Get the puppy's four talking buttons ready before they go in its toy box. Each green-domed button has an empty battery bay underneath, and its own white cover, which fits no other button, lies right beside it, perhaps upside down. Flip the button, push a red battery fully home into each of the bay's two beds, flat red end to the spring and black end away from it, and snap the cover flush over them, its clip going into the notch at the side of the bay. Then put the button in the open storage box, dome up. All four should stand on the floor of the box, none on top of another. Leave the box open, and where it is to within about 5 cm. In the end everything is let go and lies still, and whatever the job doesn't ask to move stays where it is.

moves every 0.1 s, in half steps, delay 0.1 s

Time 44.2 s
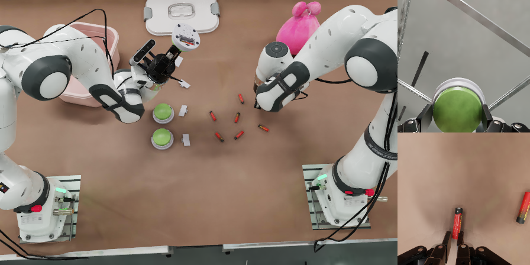C567 R558797404500600501468501405010e599636353 L488692402550413503458473413067e400658359

R500448492
R498410492
R498372494500500502491
R484348493502498510491
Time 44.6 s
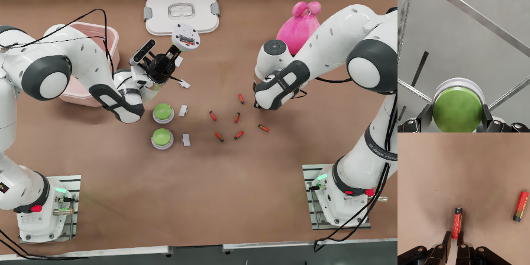C567 R557795404501600499468499405010e601635351 L488692402550413503458473413067e400658359

R471336489503494518491
R451326484503490526491
R437322477502486532491
R427318474502484536491
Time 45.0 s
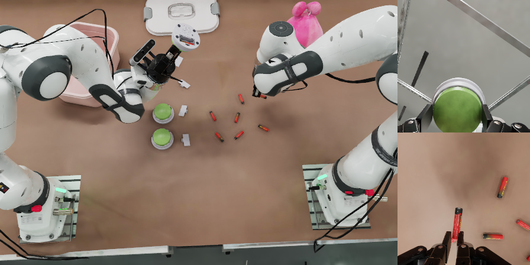C567 R551775405492600498471496404010e610629338 L488692402550413503458473413067e400658359

R421314478504484538491
R421312480504484540491
R423312484504484540491
R423314484504484540491
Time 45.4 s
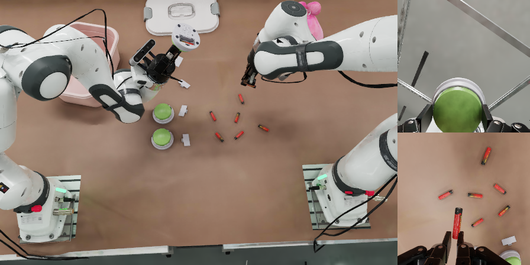C567 R537750403472596498480492402010e621627326 L488692402550413503458473413067e400658359

R423316486504484540491
R423318484506486540491
R423318484506486540491
R423318484508486540491
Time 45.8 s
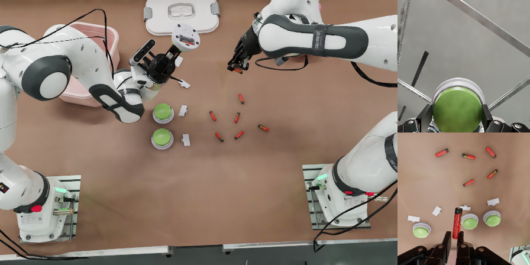C567 R522725402453588497490492401010e628626320 L488692402550413503458473413067e400658359

R425318484508486540491
R425318484508486540491
R425318484508486540491
R427324486508486540491
